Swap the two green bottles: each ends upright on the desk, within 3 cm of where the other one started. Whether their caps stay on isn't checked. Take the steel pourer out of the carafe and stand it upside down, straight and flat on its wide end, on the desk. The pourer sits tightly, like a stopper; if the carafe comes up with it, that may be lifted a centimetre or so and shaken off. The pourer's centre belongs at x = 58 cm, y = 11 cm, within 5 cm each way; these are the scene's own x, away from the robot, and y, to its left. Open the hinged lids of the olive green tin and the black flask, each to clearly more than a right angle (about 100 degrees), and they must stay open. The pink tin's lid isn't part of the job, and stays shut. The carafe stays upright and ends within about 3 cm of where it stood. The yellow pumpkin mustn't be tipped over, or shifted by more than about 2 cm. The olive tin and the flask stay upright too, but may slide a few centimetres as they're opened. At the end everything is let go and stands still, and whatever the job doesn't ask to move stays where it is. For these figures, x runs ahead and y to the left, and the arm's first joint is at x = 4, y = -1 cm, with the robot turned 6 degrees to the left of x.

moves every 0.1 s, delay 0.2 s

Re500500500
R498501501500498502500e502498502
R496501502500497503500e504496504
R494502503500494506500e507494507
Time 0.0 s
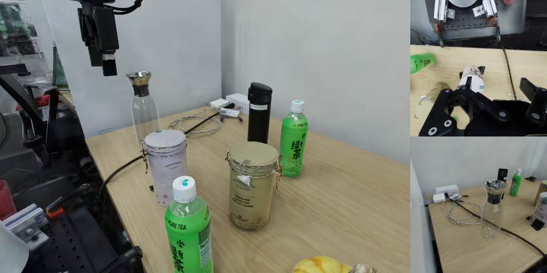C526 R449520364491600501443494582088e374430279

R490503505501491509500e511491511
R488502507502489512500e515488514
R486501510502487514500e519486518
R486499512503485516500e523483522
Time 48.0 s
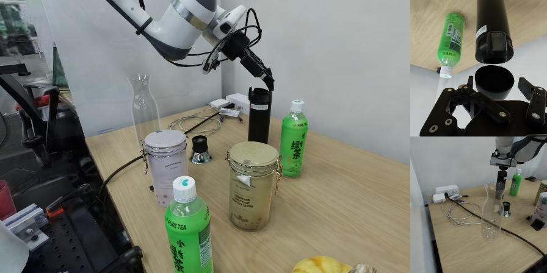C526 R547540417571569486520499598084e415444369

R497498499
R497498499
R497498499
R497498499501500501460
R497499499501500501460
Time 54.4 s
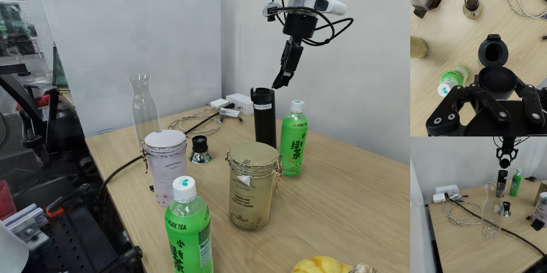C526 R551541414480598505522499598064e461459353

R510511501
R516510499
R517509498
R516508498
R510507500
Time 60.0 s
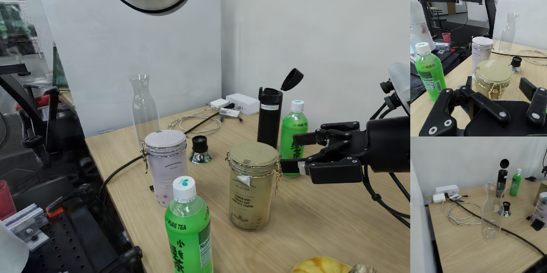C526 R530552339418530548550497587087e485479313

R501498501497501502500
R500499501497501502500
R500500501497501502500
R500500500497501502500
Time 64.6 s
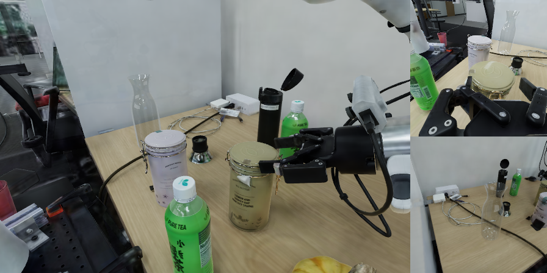C526 R523557346418530549551498586087e483474319

R485501502
R484501502
R484502501
R487502500
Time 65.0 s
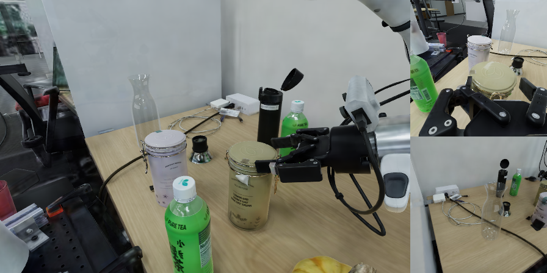C526 R521557347418530549552499586087e482472320

R489502499
R491502498
R492502498
R493502498
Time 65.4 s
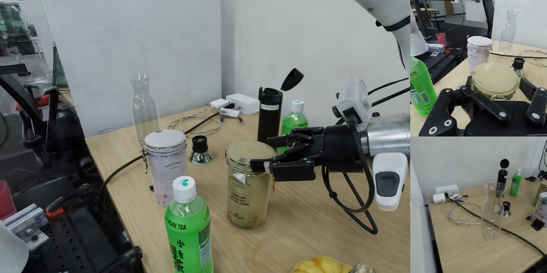C526 R520557348419530550552499585087e481470321

R493502498
R494501498
R495501497
R495501497
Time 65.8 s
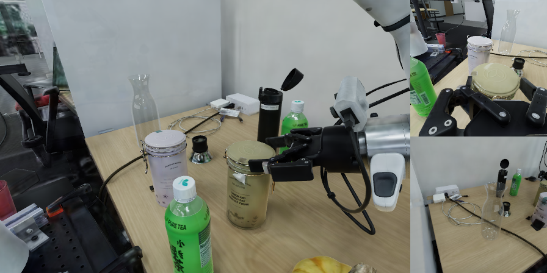C526 R519557348419530550552499585087e481469321

R495501497
R495501497499500500460
R495501497499500500460
R495501498499500500460
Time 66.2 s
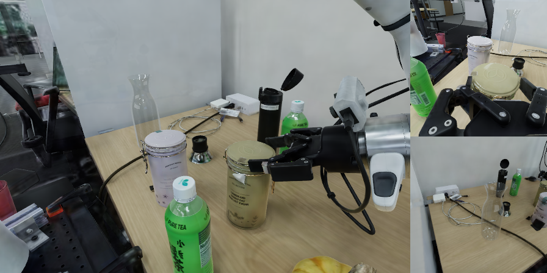C526 R519557348419530550552499585087e481469321

R495501498
R495501498
R495501498
R496501498
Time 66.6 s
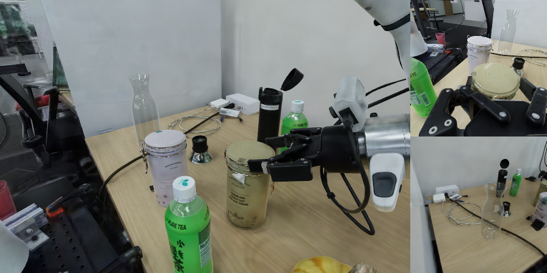C526 R519557348419530550553499585087e481469321

R496501498
R497501498
R498501498
R498501498
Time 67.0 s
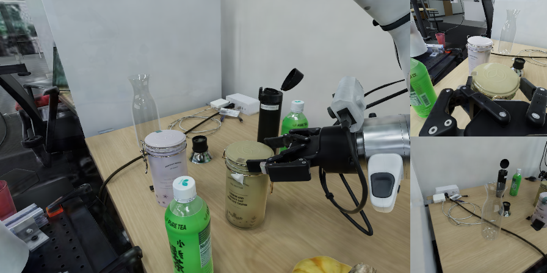C526 R518557348419530551553499585087e481468321

R498501498
R498501498
R498501498
R498501498
R499501498
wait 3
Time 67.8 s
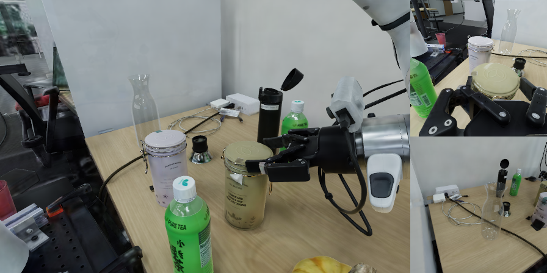C526 R518557347419530550552499585087e480468322

R500500499498500499490
R500499499497500498490
R499496500495500494490
R499493500493500491490
R499492501491500488490
R498491501491500486490
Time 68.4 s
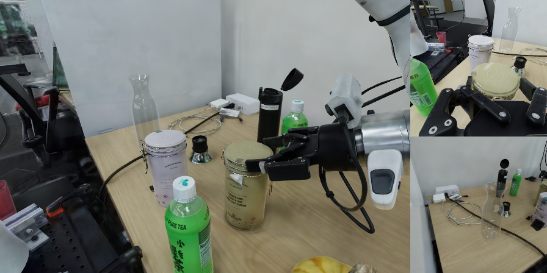C526 R518556347420535549552500585086e478464323

R497491502491500485490
R495491502491501485490
R495491503491501485490
R494492503491502486490
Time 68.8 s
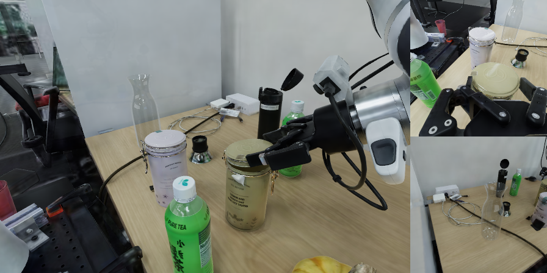C526 R518554347426551543551501586086e471454327

R494492504492502486490
R494492504491502486490
R494493505491502486490
R495493506491503486490
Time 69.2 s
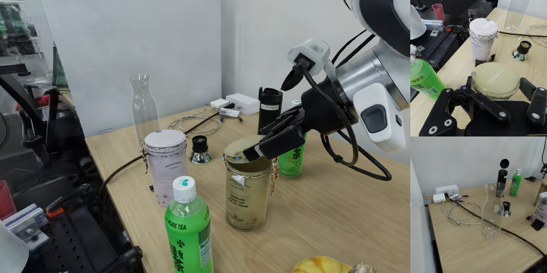C526 R517552347434565538550500587086e462444329

R495493506490503486490
R495493506490503485490
R495494506490503485490
R495494506491503485490
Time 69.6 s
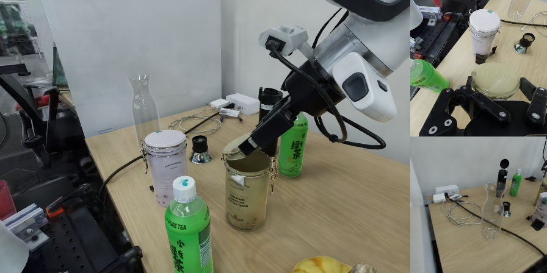C526 R516550348445577531550500587086e452435328

R495494505491504485490
R495494505491504485490
R495494505491504485490
R495494506491504486490
